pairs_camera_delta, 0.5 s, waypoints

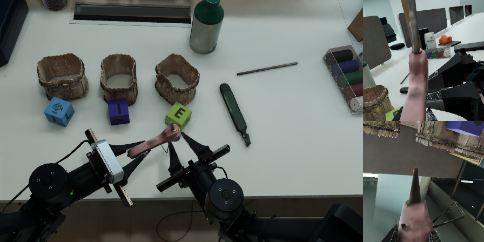R -11 39 766, -48 -78 41, -86 50 -6, 25. L -80 57 715, 85 -47 24, 51 85 -14, 18. Camera 851, 8 -45 -89

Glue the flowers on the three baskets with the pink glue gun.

R: position x=+9 y=+16 z=-9 rotation rx=+2.2 ry=+0.3 rz=-4.2 grip=+36 | L: position x=+0 y=+0 z=+1 rotation rx=+2.6 ry=-2.2 rz=+0.9 grip=-18
